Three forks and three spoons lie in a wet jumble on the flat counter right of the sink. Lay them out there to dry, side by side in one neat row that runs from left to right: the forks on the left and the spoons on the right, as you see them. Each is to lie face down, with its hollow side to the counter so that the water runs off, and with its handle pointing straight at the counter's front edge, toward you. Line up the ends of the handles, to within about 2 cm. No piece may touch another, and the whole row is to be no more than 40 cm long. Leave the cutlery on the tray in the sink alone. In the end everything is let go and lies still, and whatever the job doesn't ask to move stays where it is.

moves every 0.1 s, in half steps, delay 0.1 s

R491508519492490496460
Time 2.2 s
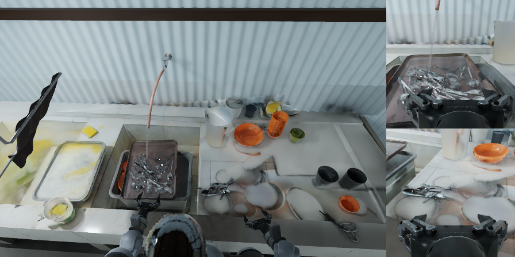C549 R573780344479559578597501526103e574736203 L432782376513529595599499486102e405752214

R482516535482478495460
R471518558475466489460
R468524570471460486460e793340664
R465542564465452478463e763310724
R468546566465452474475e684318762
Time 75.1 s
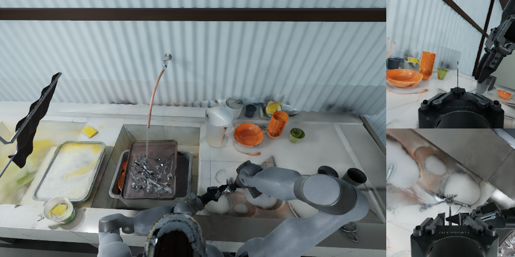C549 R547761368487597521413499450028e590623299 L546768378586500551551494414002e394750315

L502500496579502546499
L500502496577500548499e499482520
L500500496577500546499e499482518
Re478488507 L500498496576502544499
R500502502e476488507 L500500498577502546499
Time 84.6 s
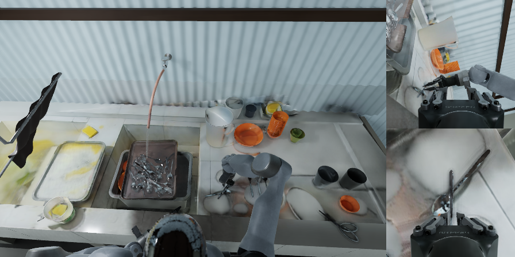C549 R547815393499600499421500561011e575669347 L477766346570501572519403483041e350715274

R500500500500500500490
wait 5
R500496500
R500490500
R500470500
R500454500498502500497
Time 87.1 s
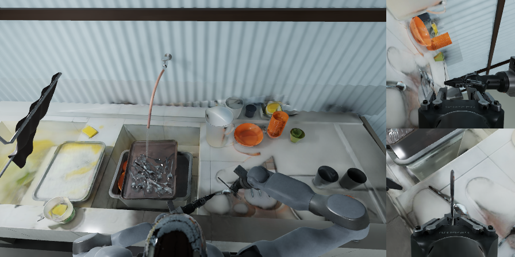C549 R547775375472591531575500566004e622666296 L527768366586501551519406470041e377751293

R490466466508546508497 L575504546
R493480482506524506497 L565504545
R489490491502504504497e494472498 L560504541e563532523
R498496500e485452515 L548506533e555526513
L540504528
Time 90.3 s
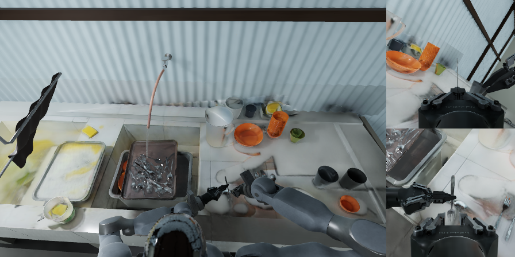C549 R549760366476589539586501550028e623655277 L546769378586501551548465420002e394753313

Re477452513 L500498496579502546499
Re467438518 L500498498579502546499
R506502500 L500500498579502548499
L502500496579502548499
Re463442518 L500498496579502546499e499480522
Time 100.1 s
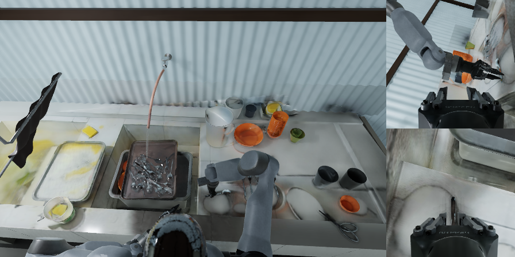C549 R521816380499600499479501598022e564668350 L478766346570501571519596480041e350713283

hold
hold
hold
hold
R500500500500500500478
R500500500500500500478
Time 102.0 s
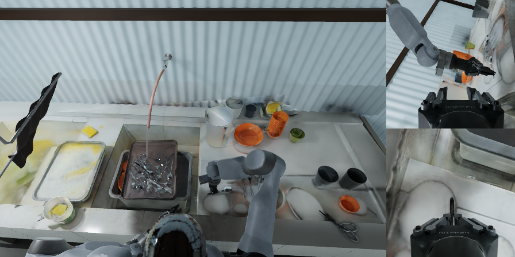C549 R527806381499600500472500596008e570661346 L478766346570501571519596480041e350713283

R620460501503466490493e562460459
R628466499504466492493
R628466497504466492493
R632466499505466490493
R630466499506466492493
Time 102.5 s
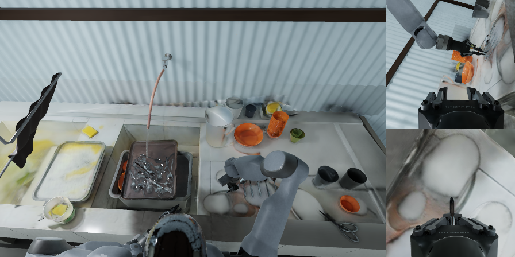C549 R559797382507600505441500581008e583651335 L478766346570501571519596480041e350713283

R628468499506466494493e565476438
R630472501506466494493e571484434
R626488499502468500493
R628502499498466502493
R636514503494468504493
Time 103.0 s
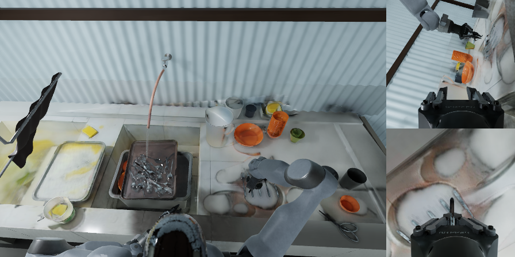C549 R590793382507599510417500556008e597648323 L478766346570501571519596480041e350713283

R636520505492468504493
R641524506492468502493e545552484
R638526505492468502493e538556494
R637526507492468502493
R639524507492466500493
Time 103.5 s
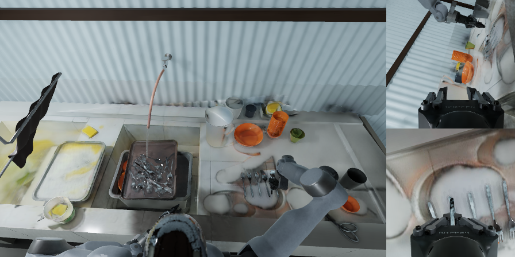C549 R622799382500600502403499525008e606659320 L478766346570501571519596480041e350713283

R624528505492472500493
R608530506494476500493e477562553
R572530506496484498493e467546554
R550528501496492494493
R520518501
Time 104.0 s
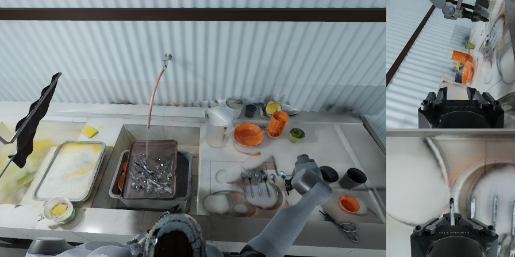C549 R643806383498600497400499507008e605672327 L478766346570501571519596480041e350713283

R510506499
R500498504
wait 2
R498510502
R496520502
R494528498
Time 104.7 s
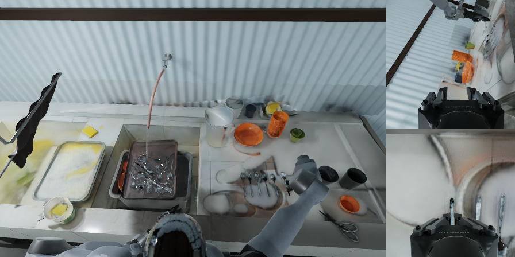C549 R644809383499600497400499506008e603675330 L478766346570501571519596480041e350713283

R496528498e479514523
R498522500e475512525
R506516494
R506508496
R502504498
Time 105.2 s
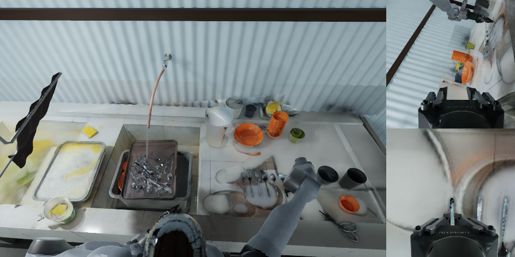C549 R643813383499600497400499506008e601678333 L478766346570501571519596480041e350713283

hold
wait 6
R500500498500500500519
R500500498500500500519
R500482498500500498516
R502466494500498498506e486466507
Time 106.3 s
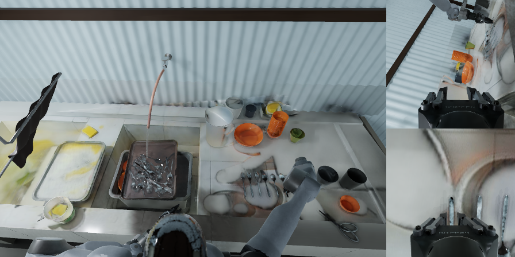C549 R643813383500600497400500506024e600676333 L478766346570501571519596480041e350713283

R492442506504498500500e480446505
R487426517
R470426534510500499500
R459430548516500499500
R447436551518500501500
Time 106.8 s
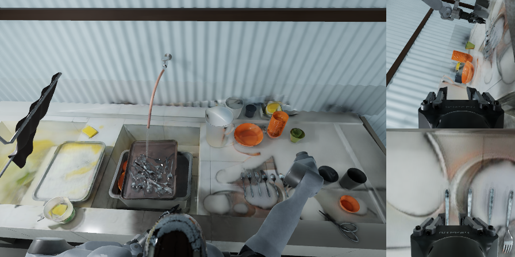C549 R638797389500600504400500506026e596663332 L478766346570501571519596480041e350713283

R445438553518500499500e466436496
R450448545516500499500e464446502
R462456534512498499500
R483476515
R494490506
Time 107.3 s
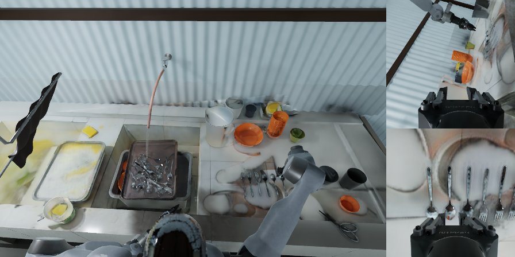C549 R628786399500599516400499506026e591652330 L478766346570501571519596480041e350713283

hold
hold
hold
hold
hold
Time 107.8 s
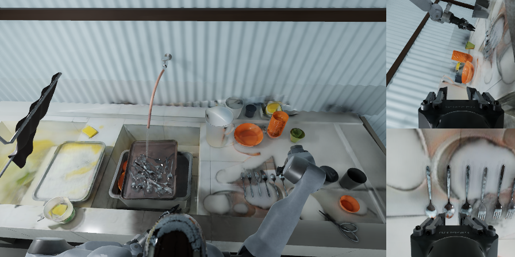C549 R628786399500599516400499506026e591651330 L478766346570501571519596480041e350713283

hold
hold
hold
hold
hold
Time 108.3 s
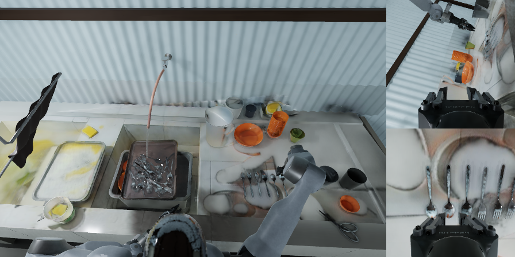C549 R628786399500599516400499506026e591651330 L478766346570501571519596480041e350713283

hold
hold
hold
hold
hold
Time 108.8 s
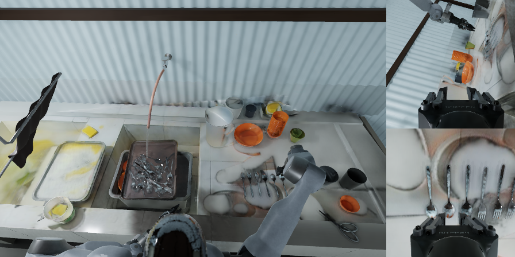C549 R628786399500599516400499506026e591651330 L478766346570501571519596480041e350713283

done
